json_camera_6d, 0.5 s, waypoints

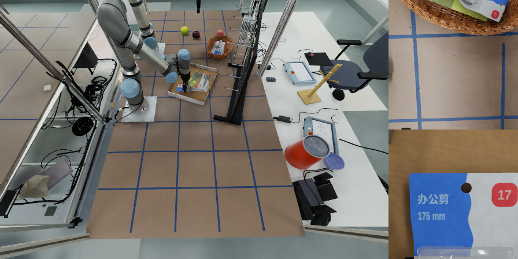R -67 -345 1293, -1 49 87, 16 -86 49, 82. L 34 -987 1281, 1 49 87, 1 87 -49, 87. Camera 997, -1 -48 -87
{"right": {"position": [-0.067, -0.345, 1.293], "rotation": [-0.987, -0.141, 0.073, 0.159, -0.860, 0.485], "gripper": 0.082}, "left": {"position": [0.034, -0.987, 1.281], "rotation": [1.000, -0.011, -0.006, 0.006, 0.872, -0.489], "gripper": 0.087}}

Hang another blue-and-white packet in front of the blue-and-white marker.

{"right": {"position": [-0.067, -0.385, 1.219], "rotation": [-0.987, -0.139, 0.076, 0.159, -0.860, 0.485], "gripper": 0.041}, "left": {"position": [0.034, -0.987, 1.281], "rotation": [1.000, -0.010, -0.007, 0.006, 0.872, -0.489], "gripper": 0.087}}
